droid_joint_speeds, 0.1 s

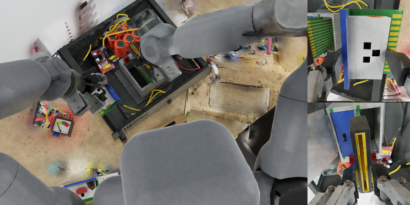R joints -119 -73 74 107 -23 18 -35, 471 -6 193, 31 13 -94, -44 90 -2, 20. L joints 96 69 -41 -123 -18 -15 8, 380 132 211, 14 -31 -94, -40 85 -34, 55. Camera 4 45 1293, 28 -5 -96, -19 -98 0

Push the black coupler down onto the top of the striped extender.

[-0.08, 0.00, 0.02, -0.02, -0.06, -0.01, -0.02, 1.00, 0.00, 0.00, 0.00, 0.00, 0.00, 0.00, 0.00, 0.84]
